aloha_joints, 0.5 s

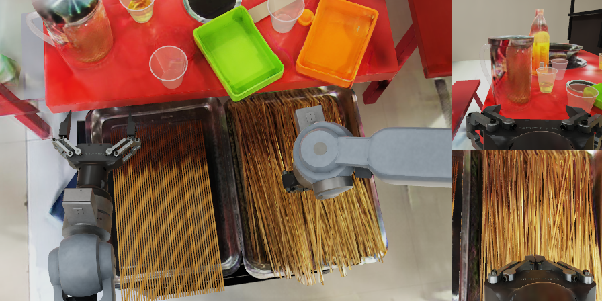R joints 13 45 -73 111 148 -16 70, 359 -138 102, 5 0 -100, -1 -100 0, 2. L joints 74 -79 -31 -114 -8 25 7, 540 202 222, 94 -16 -28, -18 -98 -2, 103. Camera 117 54 1287, 28 -5 -96, -18 -98 0
[1.297, -1.383, -0.539, -1.994, -0.144, 0.429, 0.118, 1.00, 0.223, 0.779, -1.269, 1.943, 2.587, -0.286, 1.215, 0.02]

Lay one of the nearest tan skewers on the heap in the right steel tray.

[1.297, -1.383, -0.539, -1.994, -0.144, 0.429, 0.118, 1.00, 0.191, 0.767, -1.291, 1.914, 2.541, -0.299, 1.171, 0.00]
